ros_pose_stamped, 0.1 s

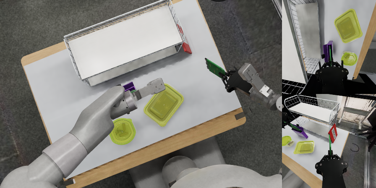R 324 -248 190, 72 40 -57, 48 -88 0, 4. L 387 109 165, 16 -6 -98, -99 -5 -16, 4. Camera 285 88 1378, 7 -3 -100, -38 -92 0
right_pose: {position: {x: 0.3238, y: -0.2484, z: 0.1905}, orientation: {x: -0.860, y: -0.220, z: -0.446, w: 0.117}}
right_gripper: {position: 0.0039}
left_pose: {position: {x: 0.3874, y: 0.1090, z: 0.1646}, orientation: {x: -0.719, y: 0.689, z: -0.082, w: 0.034}}
left_gripper: {position: 0.0040}

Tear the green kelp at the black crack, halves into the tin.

right_pose: {position: {x: 0.3239, y: -0.2483, z: 0.1905}, orientation: {x: -0.860, y: -0.220, z: -0.446, w: 0.117}}
right_gripper: {position: 0.0000}
left_pose: {position: {x: 0.3877, y: 0.1066, z: 0.1570}, orientation: {x: -0.719, y: 0.690, z: -0.084, w: 0.031}}
left_gripper: {position: 0.0000}
